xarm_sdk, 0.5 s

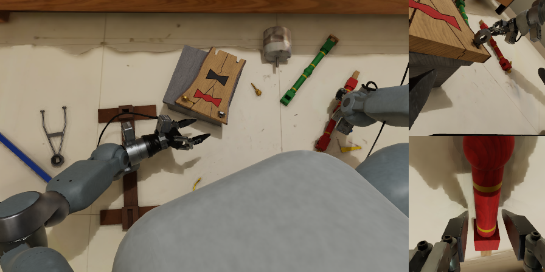R 266 -604 18, 31 -40 -86, 79 61 0, 37. L 336 -91 136, -2 -98 -21, -73 -13 67, 100. Camera 93 13 1203, 20 -9 -98, -41 -91 0
right.set_servo_cartesian([266.0, -604.0, 17.7, 179.9, 30.2, 127.8])
right.set_gripper_position(312)
left.set_servo_cartesian([336.2, -91.3, 136.3, 107.7, -45.4, -14.0])
left.set_gripper_position(839)

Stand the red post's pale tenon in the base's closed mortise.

right.set_servo_cartesian([266.7, -604.2, 16.5, 179.9, 30.3, 127.9])
right.set_gripper_position(259)
left.set_servo_cartesian([335.9, -91.2, 136.1, 107.8, -45.4, -14.0])
left.set_gripper_position(846)
